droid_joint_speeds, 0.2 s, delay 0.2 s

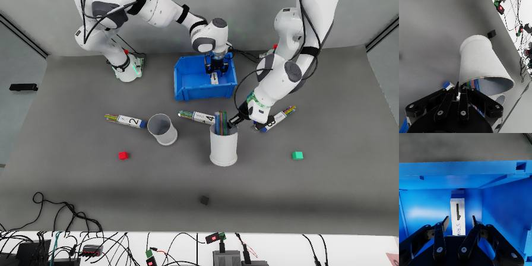R joints 50 35 34 -107 -27 134 -84, 91 109 77, 1 2 -100, -6 100 2, 66. L joints -16 6 -17 -126 -28 148 -45, 506 158 225, 12 -41 -90, 53 -74 41, 9. Camera 801 35 941, -34 -4 -94, 0 100 -4

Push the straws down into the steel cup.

[-0.23, -0.51, -0.09, -0.18, 0.42, -0.17, 0.73, 0.26, 0.00, 0.00, 0.00, 0.00, 0.00, 0.00, 0.00, 1.00]
